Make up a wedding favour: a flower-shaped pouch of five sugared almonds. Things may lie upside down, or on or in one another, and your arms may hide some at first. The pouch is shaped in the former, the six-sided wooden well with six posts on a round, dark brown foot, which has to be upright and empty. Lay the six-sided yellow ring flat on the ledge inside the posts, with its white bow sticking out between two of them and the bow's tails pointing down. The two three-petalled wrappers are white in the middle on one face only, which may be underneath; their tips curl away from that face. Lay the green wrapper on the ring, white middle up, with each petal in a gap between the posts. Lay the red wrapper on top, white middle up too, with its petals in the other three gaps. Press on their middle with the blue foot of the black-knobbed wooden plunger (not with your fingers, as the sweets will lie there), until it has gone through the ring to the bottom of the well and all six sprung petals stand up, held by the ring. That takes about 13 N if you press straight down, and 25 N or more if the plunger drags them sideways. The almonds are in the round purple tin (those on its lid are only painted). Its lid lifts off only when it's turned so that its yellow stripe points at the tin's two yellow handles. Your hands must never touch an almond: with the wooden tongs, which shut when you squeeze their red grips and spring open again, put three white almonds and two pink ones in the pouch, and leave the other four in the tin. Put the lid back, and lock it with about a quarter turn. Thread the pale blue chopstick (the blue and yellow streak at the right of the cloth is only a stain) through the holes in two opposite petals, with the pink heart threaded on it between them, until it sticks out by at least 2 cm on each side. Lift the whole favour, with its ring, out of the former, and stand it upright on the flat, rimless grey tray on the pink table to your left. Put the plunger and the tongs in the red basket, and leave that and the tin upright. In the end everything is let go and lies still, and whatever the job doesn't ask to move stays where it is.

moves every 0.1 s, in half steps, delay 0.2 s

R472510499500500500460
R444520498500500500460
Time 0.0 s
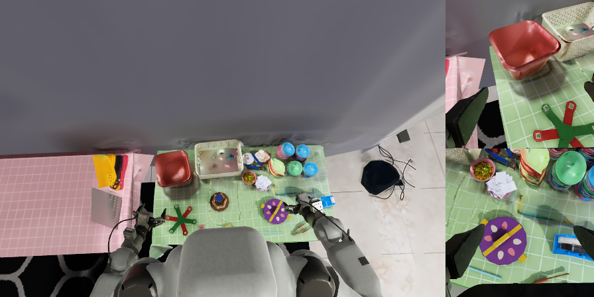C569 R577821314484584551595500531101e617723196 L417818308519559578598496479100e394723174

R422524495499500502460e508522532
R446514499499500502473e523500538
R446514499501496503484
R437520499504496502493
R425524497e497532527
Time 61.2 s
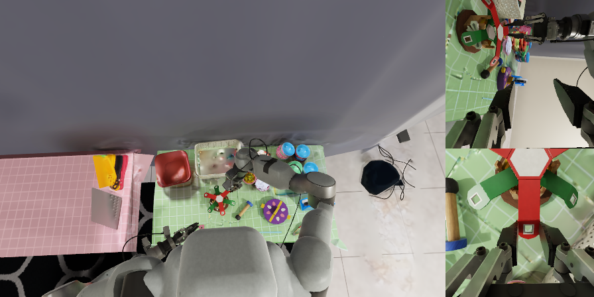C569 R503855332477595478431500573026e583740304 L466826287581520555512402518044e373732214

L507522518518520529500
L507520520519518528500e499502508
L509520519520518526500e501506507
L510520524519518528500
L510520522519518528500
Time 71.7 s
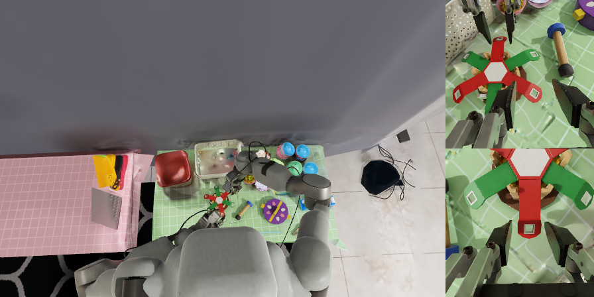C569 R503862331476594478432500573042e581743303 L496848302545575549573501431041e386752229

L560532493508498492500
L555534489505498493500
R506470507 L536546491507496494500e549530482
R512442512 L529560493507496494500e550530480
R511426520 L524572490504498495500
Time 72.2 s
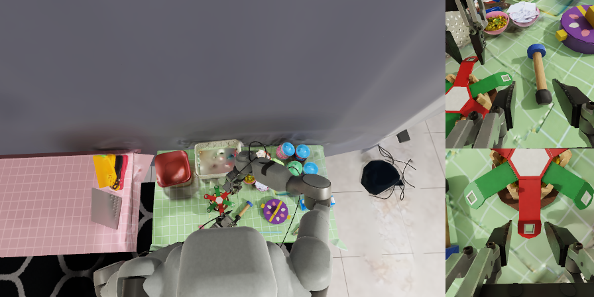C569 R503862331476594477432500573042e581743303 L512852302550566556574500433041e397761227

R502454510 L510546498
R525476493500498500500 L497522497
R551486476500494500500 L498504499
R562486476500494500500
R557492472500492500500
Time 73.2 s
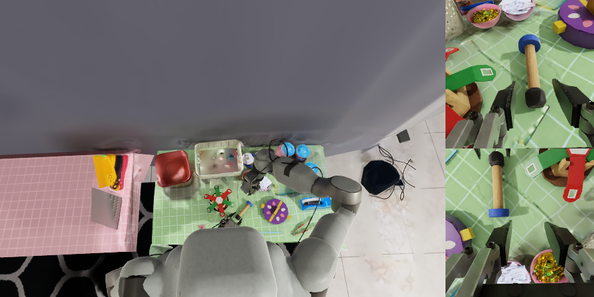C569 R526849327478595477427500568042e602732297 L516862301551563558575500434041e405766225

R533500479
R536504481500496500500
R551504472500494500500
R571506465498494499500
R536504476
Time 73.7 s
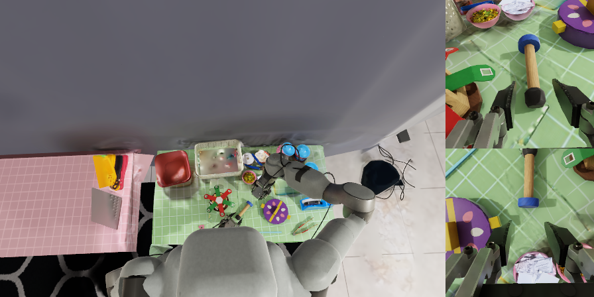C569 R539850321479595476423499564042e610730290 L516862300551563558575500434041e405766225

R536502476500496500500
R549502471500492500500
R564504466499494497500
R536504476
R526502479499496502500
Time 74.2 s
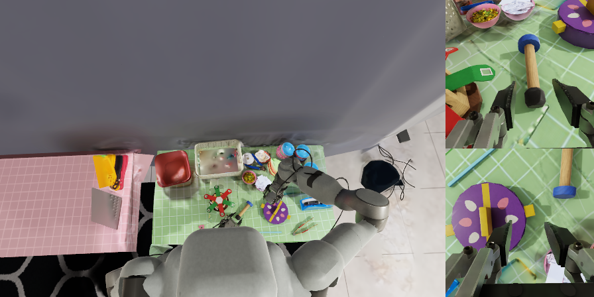C569 R554850316481595475420500560042e617725284 L516862300551563558575500434041e405766225

R528502481
R532504481498496499500e514498478
R524504484e510502482
R516502487
R515502491500498500500
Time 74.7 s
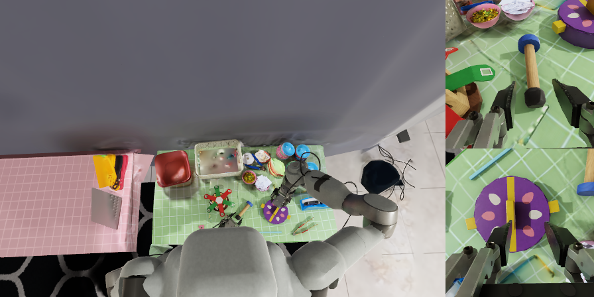C569 R562850311482595474418500557042e621723280 L516862300551563558575500434041e405766225

R510500491
R508500492
R508502492
R506502492
R508502491500498500500
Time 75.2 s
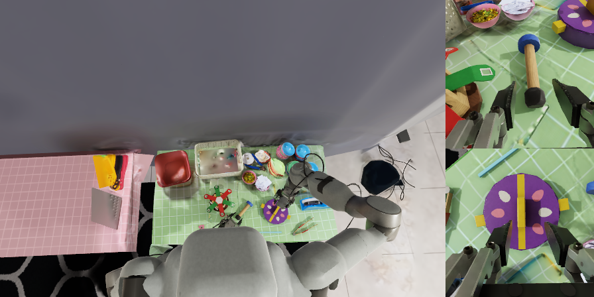C569 R566850310482595474418500557042e623722278 L516862300551563558575500434041e405766225

R508502491
R501502492
R499502493
R498502495
R498502495
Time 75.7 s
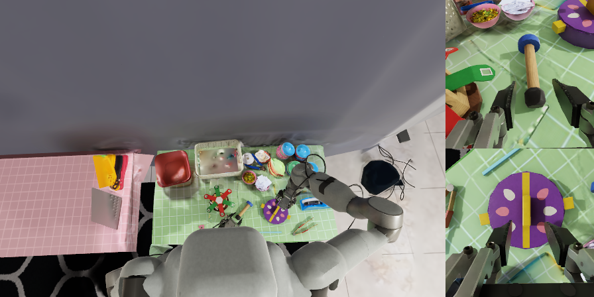C569 R567850310482595474417500556042e623721277 L516862300551563558575500434041e405766225

R498502495
R498502495
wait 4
L516518518
L533536536500498500500
L526532535
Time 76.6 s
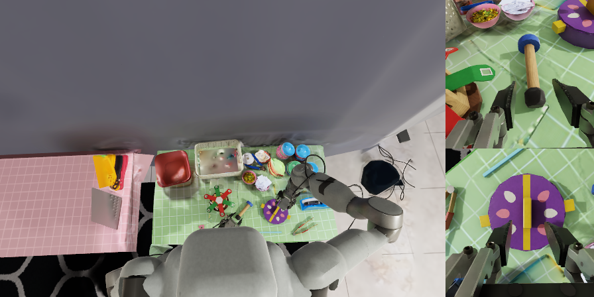C569 R567851309482595474417500556042e623722277 L516862301552563558575500434041e406766226

L514528528
L511528524
L507514518499498502460
L499506508499498502460
L496502505500498500471
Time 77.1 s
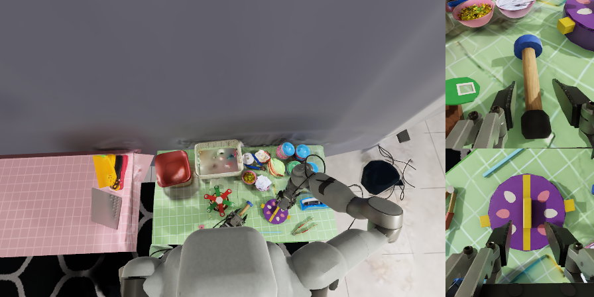C569 R567851309482595474417500556042e623722277 L523869307551563558575500434035e415770230

L497502503500498500484
L497500503500500500484
L497500503500500500484
L497456503503506503490
L494414504505510509490
L503410508511522509490
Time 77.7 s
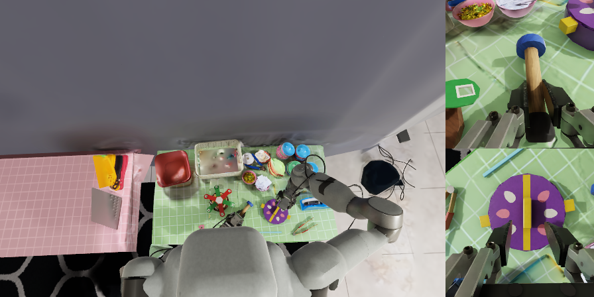C569 R567851309482595474417500556042e623722277 L522869307551564558575501434017e414770231

L508432506514532513490
L496458505516534518490e463480532
L499464506517532516490e467482532
L498470504515532515490
L496470505514534517490
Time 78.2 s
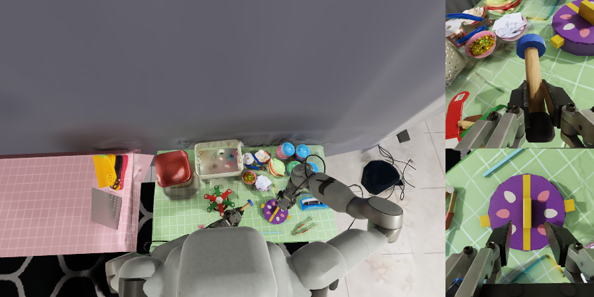C569 R567851309482595474417500556042e623722277 L520854308554565553557517420017e403765236

L493470506516534518490
L496470505517534516490
L492474503515534515490
L491476505516534513490
L491476507518534514490
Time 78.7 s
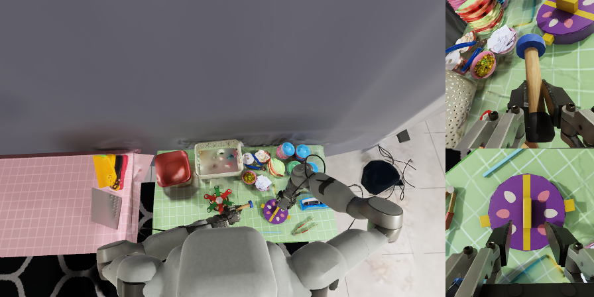C569 R567851309482595474417500556042e623722277 L518848309558568545527536411017e395759247

L490476502518534514490
L492476503519534512490e478472532
L490478502519534512490e481472529
L488480503517534512490
L490480504517534512490
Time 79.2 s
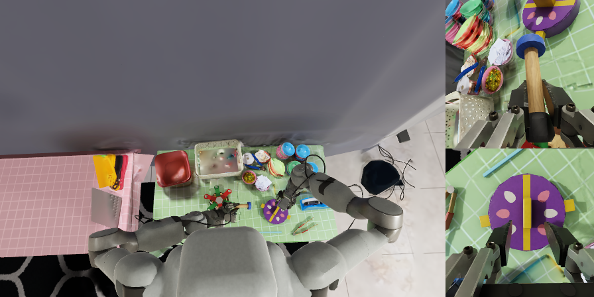C569 R567851309482595474417500556042e623722277 L515844310562569537495551414017e389752257

L489480506519534512490
L488482503519536510490
L485484505519536510490
L485486505519534510490
L488484503518534510490
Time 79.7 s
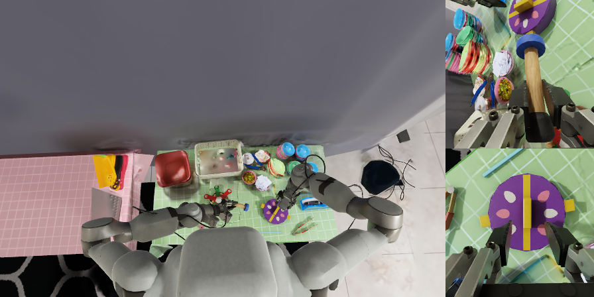C569 R567851309482595474417500556042e623722277 L511840311565570529464562431017e385744265

L486486503518534510490
L484486506520534509490e490478513
L483488504520534509490e492480509
L484490506518534508490
L484490506519534506490
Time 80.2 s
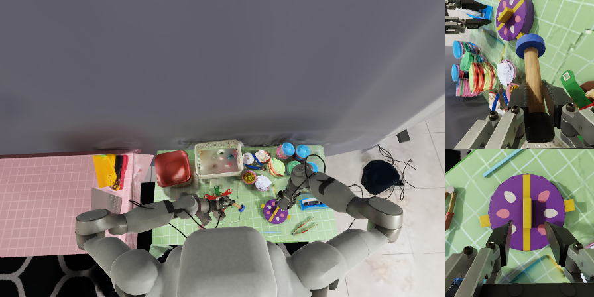C569 R567851309482595474417500556042e623722277 L507837313567571521440568457017e383738271

L482494507521534507490
L481496505520534509490
L482494507519532506490
L482496507520532504490
L478500506521534507490
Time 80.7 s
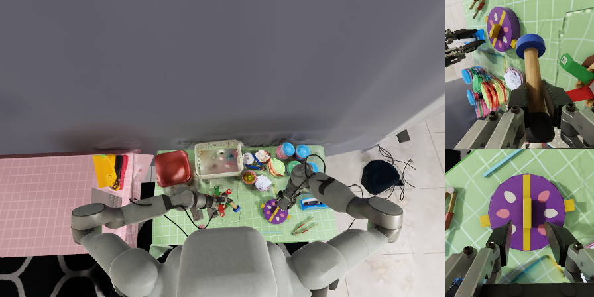C569 R567851309482595474417500556042e623722277 L504834314568572513428569491017e381732275

L481498505519534506490
L482496506520532504490e497488507
L482500507520532504490e498490506
L482500506521532502490
L483498510523534503490
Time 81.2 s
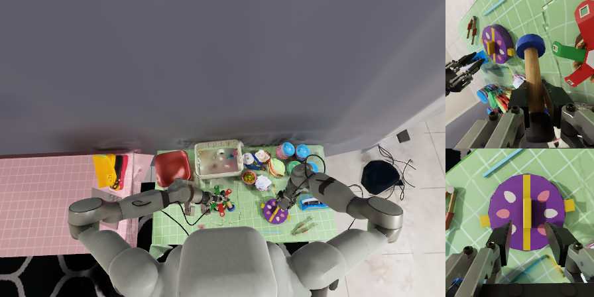C569 R567851309482595474417500556042e623722277 L500833315568573505429565527017e381728279

L484502502520534504490
L485502505521532502490
L486504503519534502490
L485504505519534502490
L486504507522532500490
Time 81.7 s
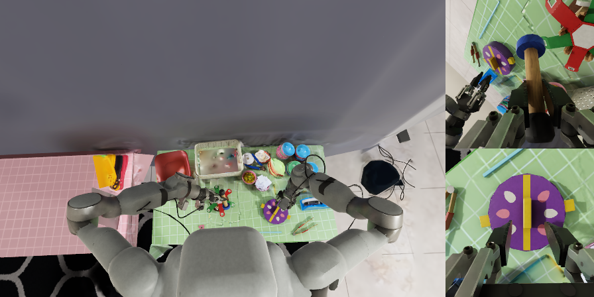C569 R567851309482595474417500556042e623722277 L497832317568573499441556559017e381724282

L485506505522532500490
L487506501522534500490
L488506503522534500490
L488508503520532500490
L490508504520532498490
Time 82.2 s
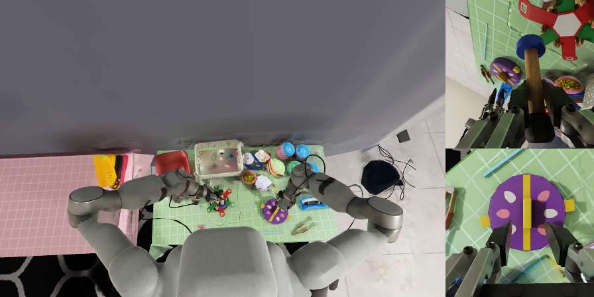C569 R567851309482595474417500556042e623722277 L494833318567574492464541584017e383720287

L490508504520534498490
L490510502520534498490
L490510502522532499490
L489512500520532498490
L494512499521532496490
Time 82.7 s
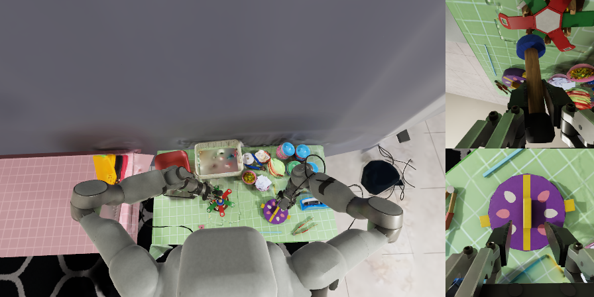C569 R567851309482595474417500556042e623722277 L492834319566574486493524597017e385718292

L492512503521532496490
L492512499520534498490
L492512503520532498490
L496508500512518498490
L496506500
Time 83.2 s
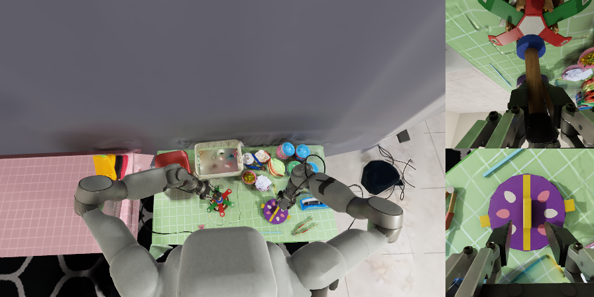C569 R567851309482595474417500556042e623722277 L491836319564575481524504597017e388716295

L496504498
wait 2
L498524499
L500544500
L498544495
L497532497
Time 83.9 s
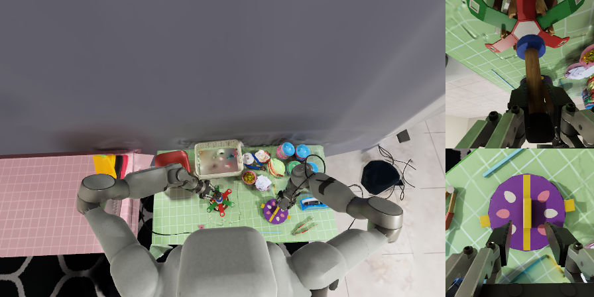C569 R567851309482595474417500556042e623722277 L491839320564575481529500596017e390717296

L497520497
L496516494
L494516493
L494520493e511502509
L496528494e517506512
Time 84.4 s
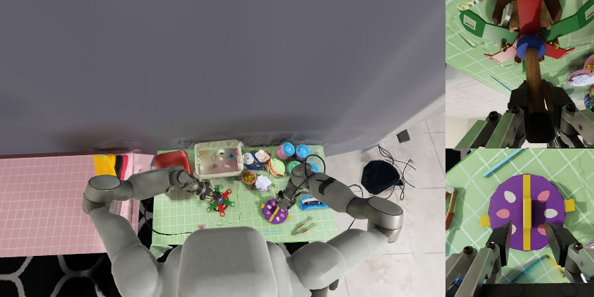C569 R567851309482595474417500556042e623722277 L491845320564575481528500596017e393721297

L493536495
L490542498
L500500500500500500490
L500500500
L501486503
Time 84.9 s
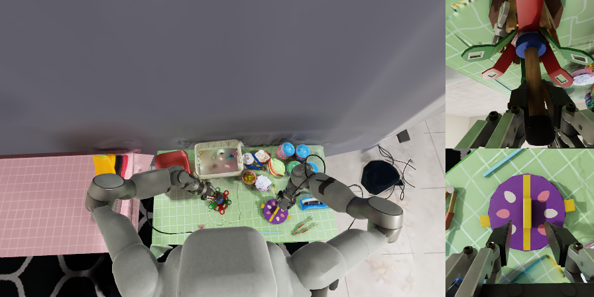C569 R567851309482595474417500556042e623722277 L492847319565573480529500596017e394722298

hold
hold
hold
hold
hold
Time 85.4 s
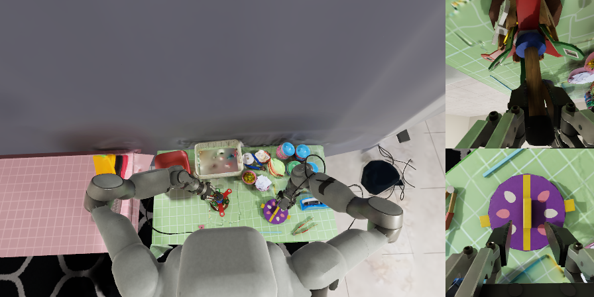C569 R567851309482595474417500556042e623722277 L493845320565573480529499596017e394721298

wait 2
L496494498498500504490
L494490499497498507490
L494494499
L496502498
L494504498
L496510498
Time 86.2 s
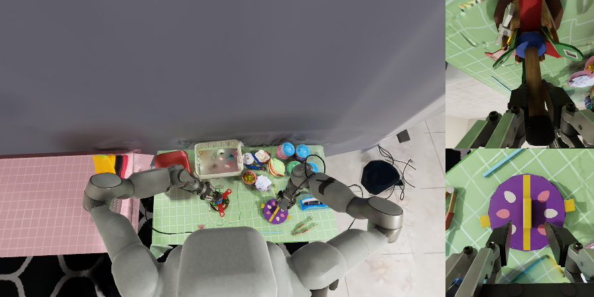C569 R567851309482595474417500556042e623722277 L491845319563575480528502596017e393720298

L498512499
L498514499
L498510499
L498506499
L498506499
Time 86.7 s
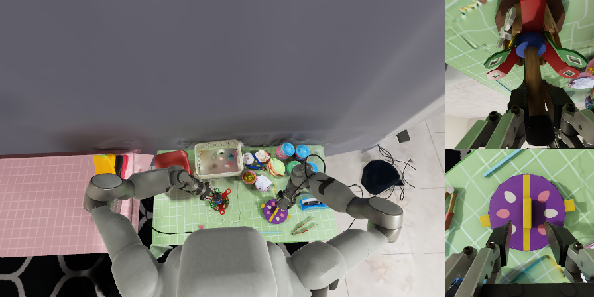C569 R567851309482595474417500556042e623722277 L491846319563575480528502596017e394720298

L498506499
L498504499
L496504498
L496504498
L498504499
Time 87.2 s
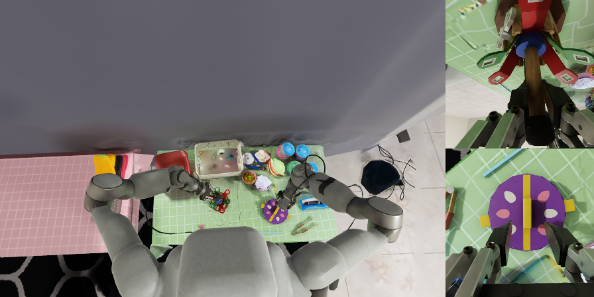C569 R567851309482595474417500556042e623722277 L491846319563575480528502596017e394721298

L498504499
L498504499
L498504499
L496504498
L496504498
L498512499
L497520501
L496526500
L493528501
L493524501
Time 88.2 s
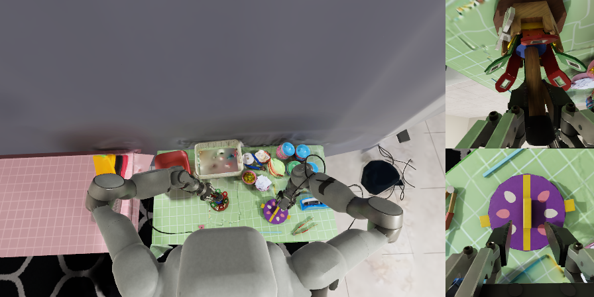C569 R567851309482595474417500556042e623722277 L492848319564574480529502596017e395722298

L495520502
L497516501
L497514501
L497514501
L497514501
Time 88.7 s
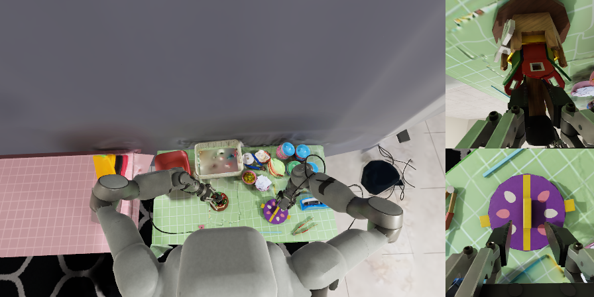C569 R567851309482595474417500556042e623722277 L491853319563575480528502596017e397725298

L497508501e509498508
Le508494508
hold
hold
hold
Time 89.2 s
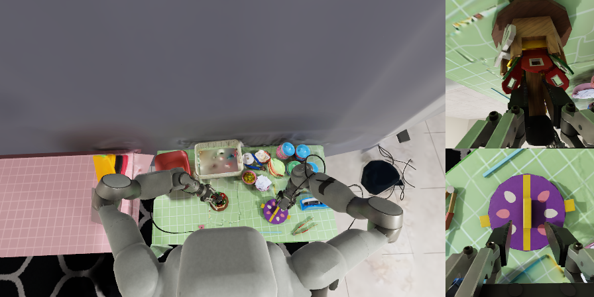C569 R567851309482595474417500556042e623722277 L491855319563575480529502596017e398725299

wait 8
R500502500 L497484501
L498464499
L502438501
L506430502
L506440502
L507450503
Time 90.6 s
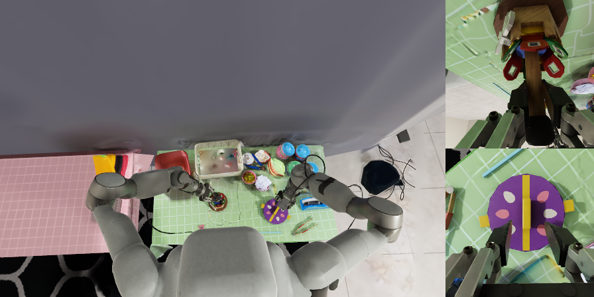C569 R567851309482595474417500556042e623722277 L490848319562576480528502596017e395720299

L508456501
L509460504
L507466503
L507472503
L507476503
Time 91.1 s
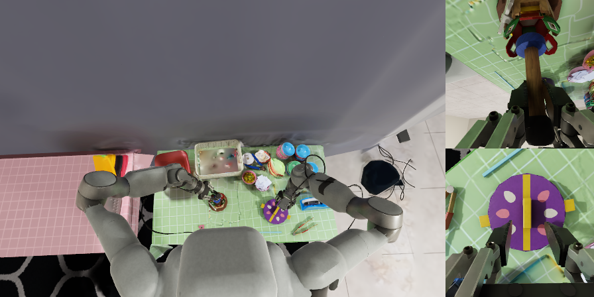C569 R567851309482595474417500556042e623722277 L489838319562576480529502596017e391714298

L507478503
L507480503
L507482503
L506482502
L506480502
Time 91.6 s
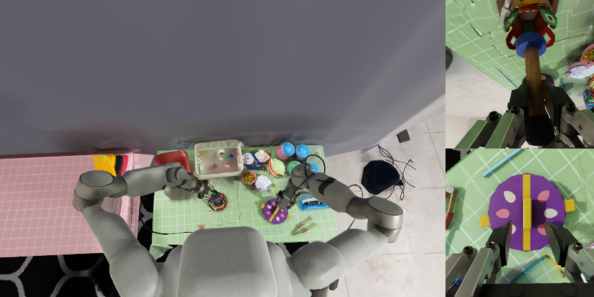C569 R567851309482595474417500556042e623722277 L489835319562576480529502596017e389712298

L507484503
L507488503
L507492503
L507492503
L506492502
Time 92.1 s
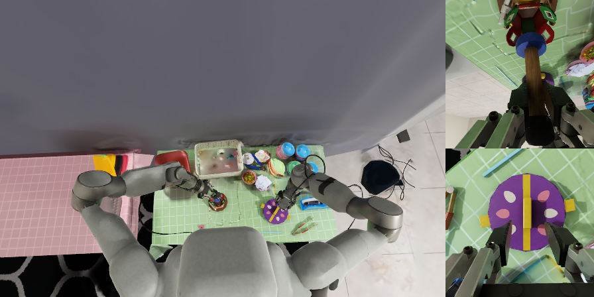C569 R567851309482595474417500556042e623722277 L490833319562576480528502596017e389711298

L506492502
L506494502
L504496502
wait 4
R496520494
R493536491
R495538487500500500500
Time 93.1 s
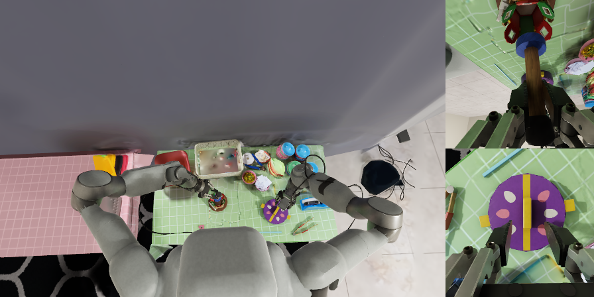C569 R567852309482595474417500556042e623722277 L490832319563575480528502596017e389711298

R499530491
R499522493
R500512496
R499510497
R501512498
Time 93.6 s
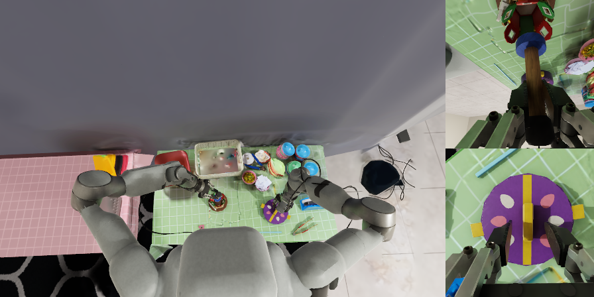C569 R565859306482595474417499555042e621726278 L490832319563575480528502596017e389711298

R499514497
R499512497
R499510497
R501510498
R501508498
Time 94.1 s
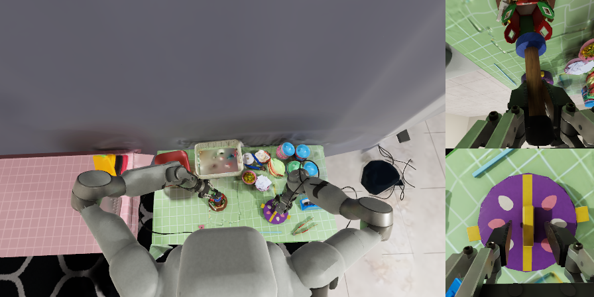C569 R565862306482595474417499555042e620727278 L490832319563575480528502596017e389711298

R500504500500500500460
R500502500500500500460
R502500501500500500471
R500500500500500500489
R500500500500500500489
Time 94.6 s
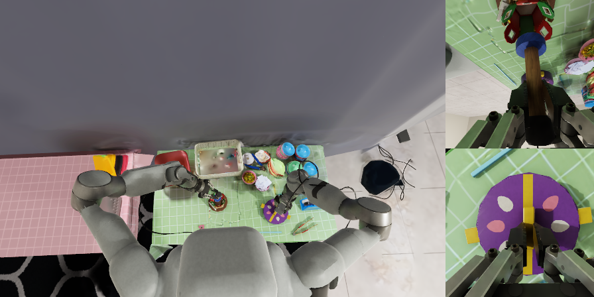C569 R565863306482595474417499555012e620728278 L490832319563575480528502596017e389711298

R500500500500500500489
R499500502500516500490
R499500502500532500490
R501500498500538500490
R501500498500538500490
R500500496500538500490
R500500496500538500490
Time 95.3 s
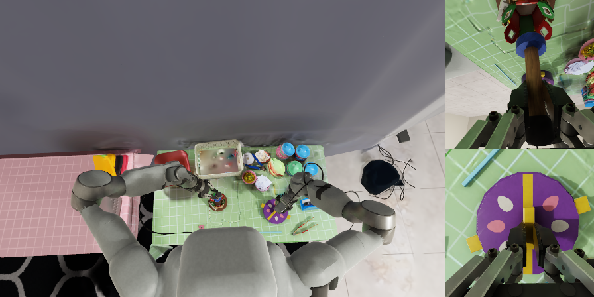C569 R565863306477595479431499572012e622727275 L490832319563575480528502596017e389711298

R500500496500536500490
R500500496500536500490
R500500496500538500490e513498464
R500500496500538500490e513498464
R498500495499538502490
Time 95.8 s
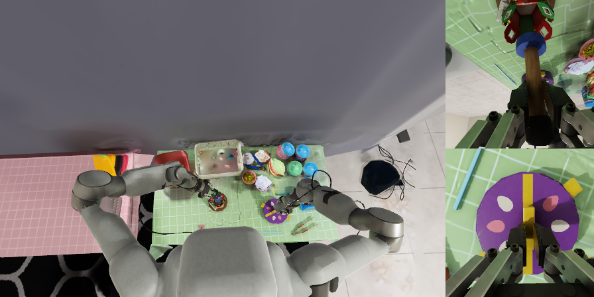C569 R565863306471595488460499592012e625725269 L490832319563575480528502596017e389711298

R498498495499536502490
R500500496500536500490
R498500495500536500490
R497498497500536500490
R498498495500538500490
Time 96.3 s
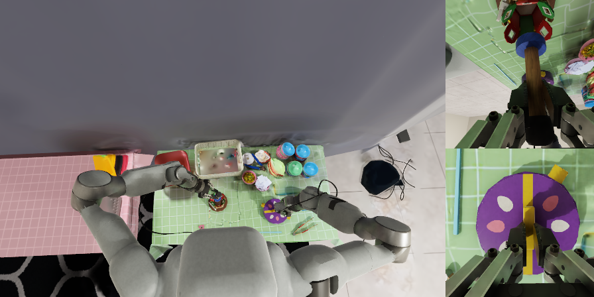C569 R565863306468595500494499600012e628724262 L490832319563575480528502596017e389711298

R497500497500538500490
R498500495500536500490
R497498497500536500490
R498498495500536500490
R497498497500520500490
